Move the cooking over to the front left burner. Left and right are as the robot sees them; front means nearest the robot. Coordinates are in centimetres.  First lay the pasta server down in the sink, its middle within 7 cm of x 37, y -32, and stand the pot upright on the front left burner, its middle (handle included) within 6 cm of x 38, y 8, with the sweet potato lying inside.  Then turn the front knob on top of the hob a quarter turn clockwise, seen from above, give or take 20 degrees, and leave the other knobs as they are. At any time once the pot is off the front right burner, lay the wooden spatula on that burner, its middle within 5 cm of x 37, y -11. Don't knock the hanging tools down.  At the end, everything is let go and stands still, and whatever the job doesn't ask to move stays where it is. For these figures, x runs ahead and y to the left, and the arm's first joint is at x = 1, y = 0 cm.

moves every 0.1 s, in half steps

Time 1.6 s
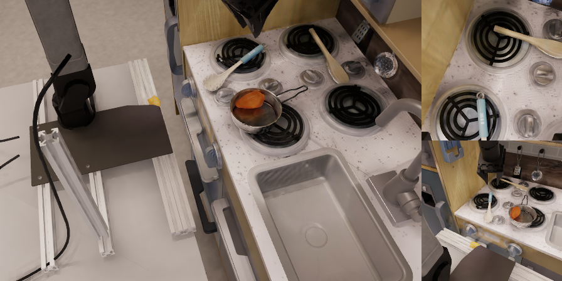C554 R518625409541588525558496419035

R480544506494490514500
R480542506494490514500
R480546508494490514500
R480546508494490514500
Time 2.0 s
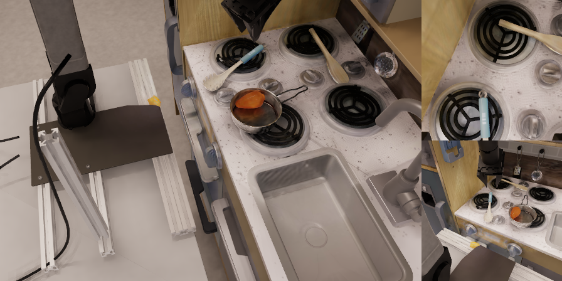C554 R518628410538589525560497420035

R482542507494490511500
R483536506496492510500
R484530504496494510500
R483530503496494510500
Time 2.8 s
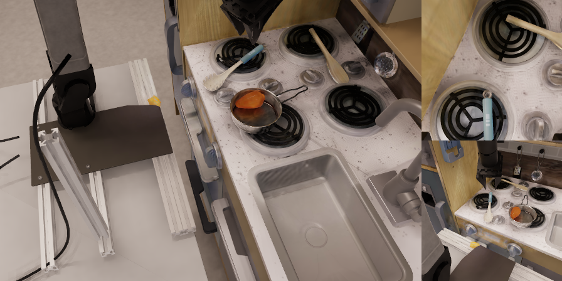C554 R517631411534591525563497423035

R484520499499498507500
R489514497
R492508497
R496502499
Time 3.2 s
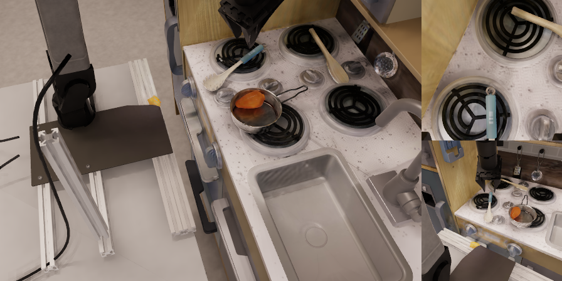C554 R516633411532591525564498423035

hold
hold
hold
hold
R504516504500498500500
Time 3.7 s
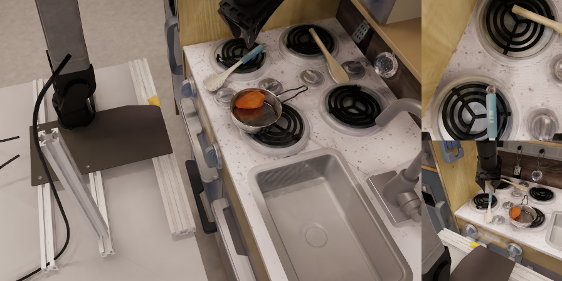C554 R516633411532592525564499423035

R510532510500496500500
R514544514
R513546513
R511540511499496501500
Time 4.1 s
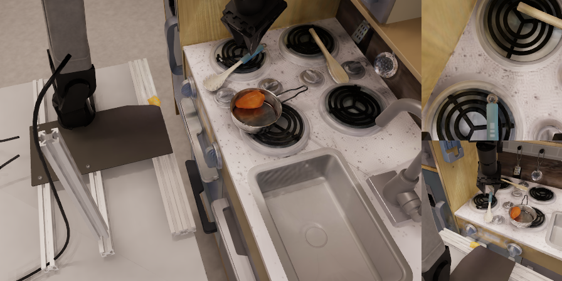C554 R517639412531592525565499424035

R511530509
R508524509
R506516506
R506514506
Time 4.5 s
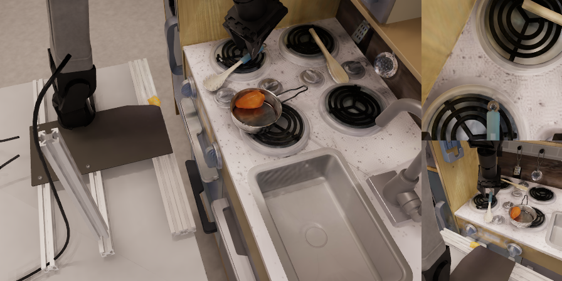C554 R518643414530592525566499425035

R508516506
R508518506
R507520507
R506518506
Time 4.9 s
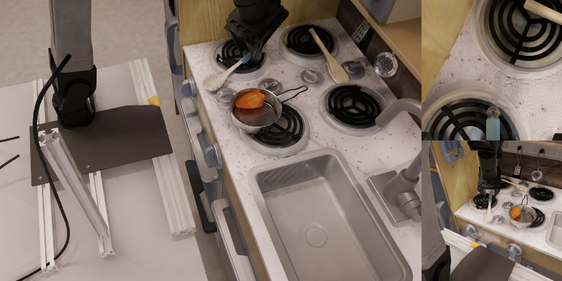C554 R519645414530592525566499425035

R506512503
R504506501
R504504501
R504504501
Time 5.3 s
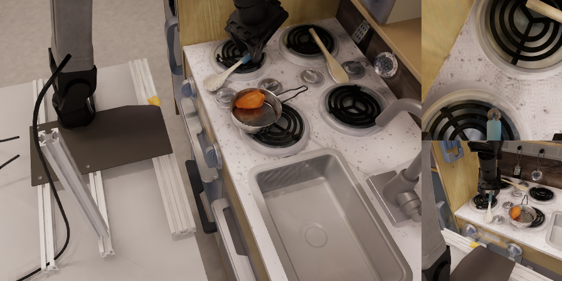C554 R519646415530592525566499425035

R504504501
R503504500
hold
hold
hold
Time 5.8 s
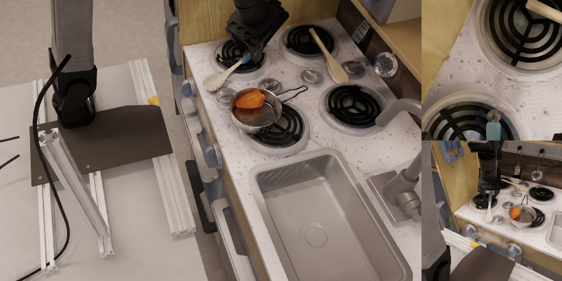C554 R520646415530592525566499425035

R500500500500500500466
R500500500500500500466
R500500500500500500480
R500500500500500500490
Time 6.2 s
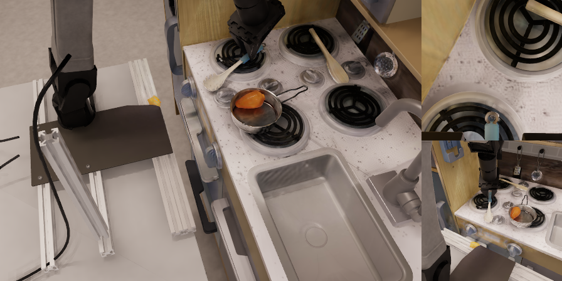C554 R520646415531592525566499425011

R500500500499500501490
R500500500499500501490
R499478493
R497456486
R499418467500506500490
R507380453504512493490
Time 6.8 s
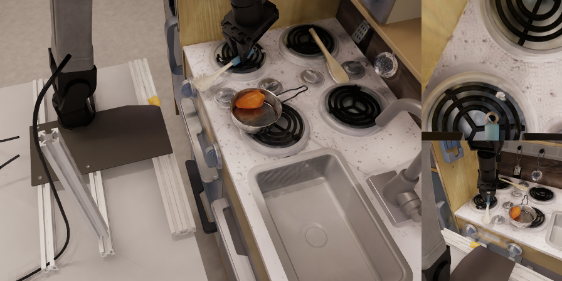C554 R514645411522595521566502425011

R531374441507524484490
R546386432510534479490
R536422442507532484490
R524450434504538493490
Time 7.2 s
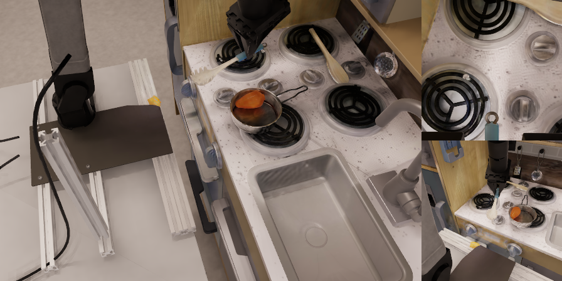C554 R517634401527594519555501416011

R523458427503546494490
R524458442503538492490
R526456438503540489490
R526456429501544490490
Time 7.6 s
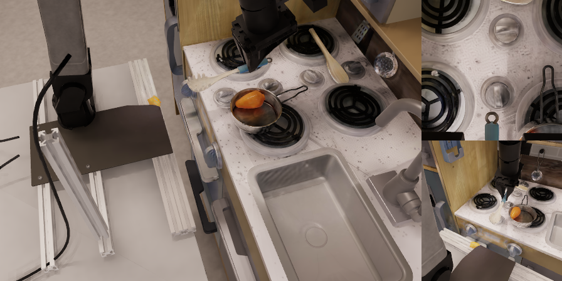C554 R518634393527595515540503409011

R523456441501536490490
R524456431500542492490
R527456425500546492490
R527456439500538489490
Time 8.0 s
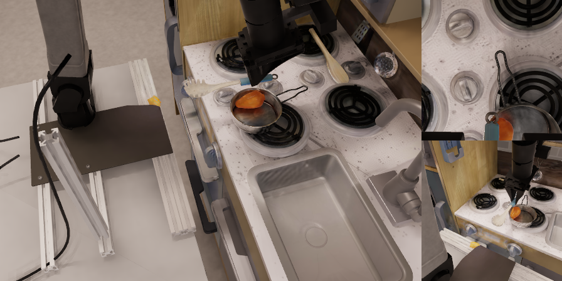C554 R519633383527596510522504402011

R526462429499542490490
R523466424499546493490
R523466438499536493490
R527472428497540494490
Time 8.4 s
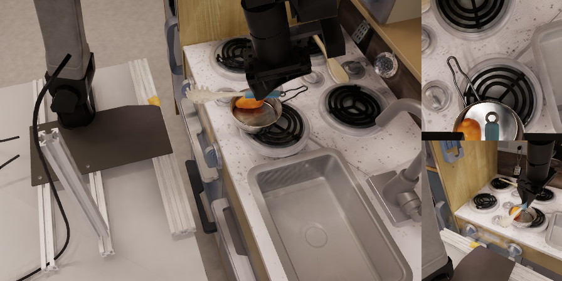C554 R521631371529596504500504400011

R526478421497544497490
R522480434497538497490
R524482425496540499490
R532484421496542499490
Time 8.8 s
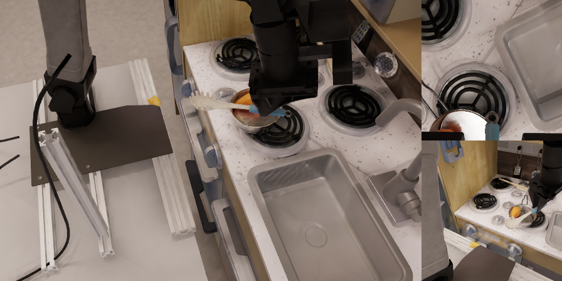C554 R523631362527596499482504402011

R533484428497538497490
R532488421497540497490
R534488418497542497490
R536488422496540496490
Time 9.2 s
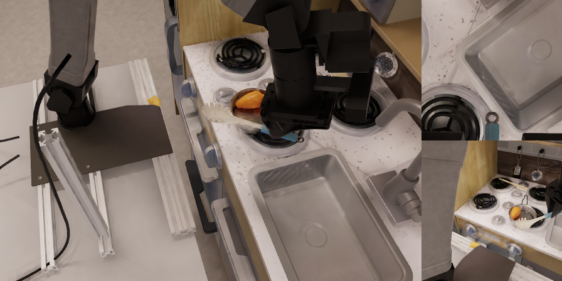C554 R527633351524597495464504407011

R537492418496540499490
R539494417496542499490
R541496417494540497490
R539498414496542499490
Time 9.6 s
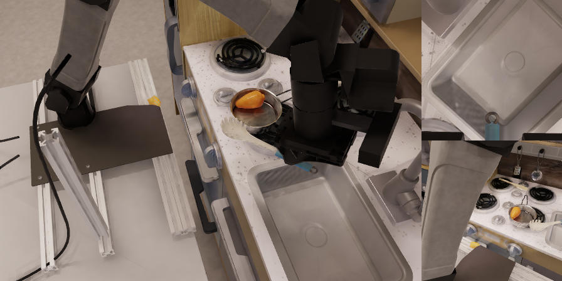C554 R532636340520598491448502415011

R540496413496544499490
R541496414494542497490
R540504413494542497490
R541510414494540500490
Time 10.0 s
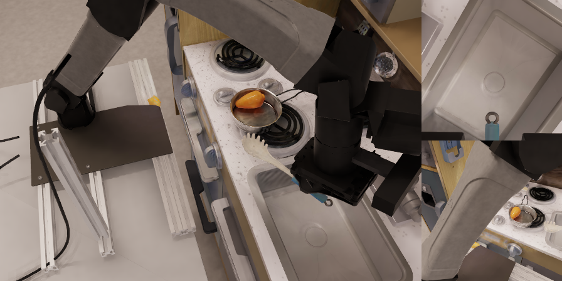C554 R538640328515598487433501426011

R541516414494540500490
R537532427494534497490
R534546438493530496490
R531554446494524497490
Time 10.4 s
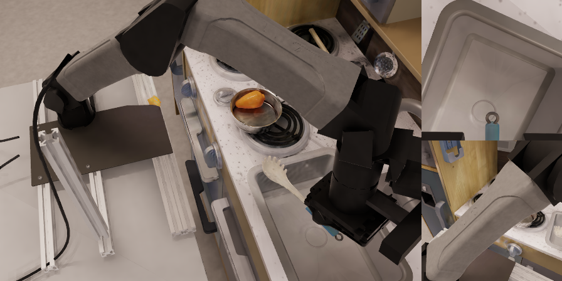C554 R543649320511598485423499436011

R527536456494520497490
R523534463494514494490
R523530466493510493490
R521530470493508493490
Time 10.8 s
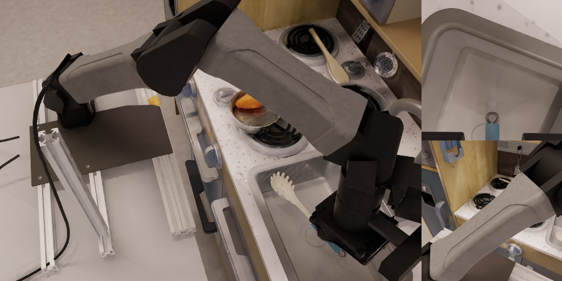C554 R546658317511598485421499439011

R513534473494508497490
R510528476494508497490
R507512479494508497490
R507506479496508496490
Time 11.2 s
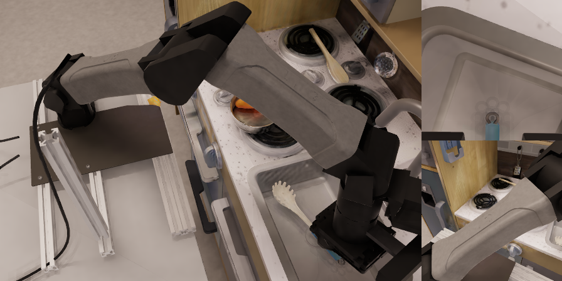C554 R548663316511598484420499440011

R506508480496506499490
R504514482496506499490
R504514482496506499490
R509508480497506497490
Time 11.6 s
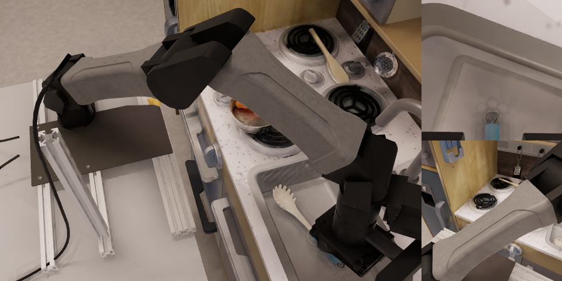C554 R548667316511598484420499440011

R506508480497506497490
R509506480497506497490
R509500480496506496490
R509498480496506496490
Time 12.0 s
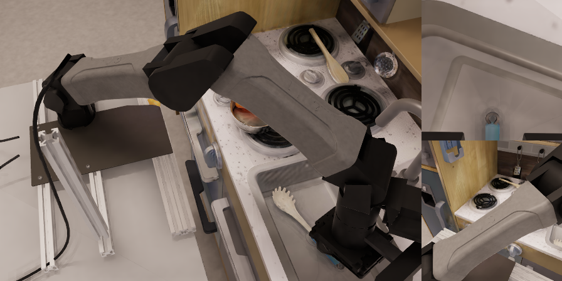C554 R548668316511598484420499440011

R506498480497506497490
R503498483496506499490
R503498483496506499490
R503498483496506499490
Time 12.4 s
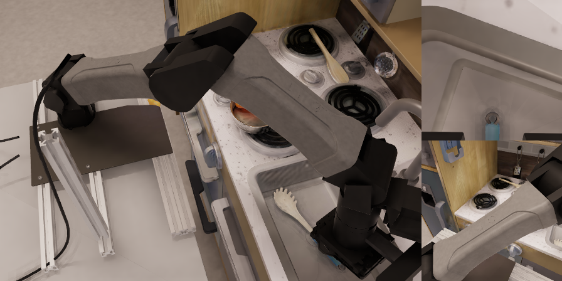C554 R549668316511598483419499441011

R501498484
R500498489
R500498492
R501498496
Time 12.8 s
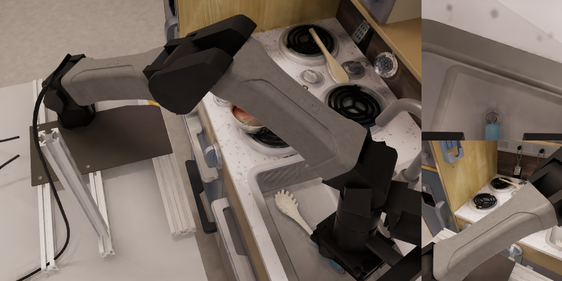C554 R549668314511598482418499443011

hold
hold
hold
R501498499500498500521
R503498500501498499521
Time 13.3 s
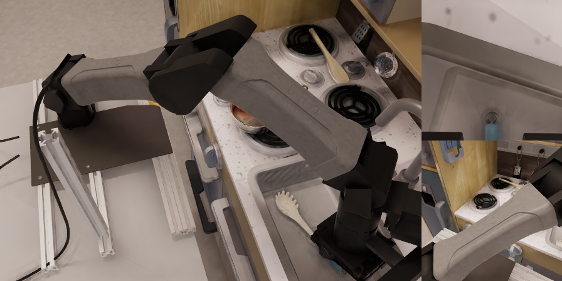C554 R549668313511598481418498443022

R501498501501498499520
R501498504
R501498507
R501498507
R500498506
R500498506
R496478507
